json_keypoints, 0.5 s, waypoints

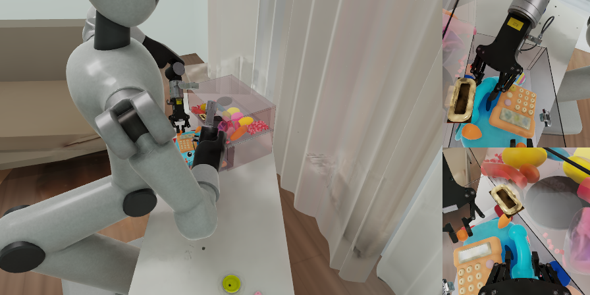R 321 230 101, 25 76 -61, 88 -44 -19, 33. L 252 323 113, -17 -64 -75, -95 -10 31, 17. Camera -72 -763 902, 34 71 -62, 91 -42 1
{"right": {"points": [291.3, 139.6, 173.7, 297.9, 241.8, 105.9, 344.2, 218.9, 96.1]}, "left": {"points": [272.3, 399.9, 202.5, 234.0, 320.7, 118.8, 269.2, 324.4, 107.4]}}

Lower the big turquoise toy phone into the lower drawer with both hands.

{"right": {"points": [295.7, 137.9, 166.8, 317.0, 232.6, 95.6, 334.6, 223.8, 92.0]}, "left": {"points": [277.9, 398.5, 200.6, 248.0, 320.3, 114.0, 267.0, 322.3, 108.0]}}
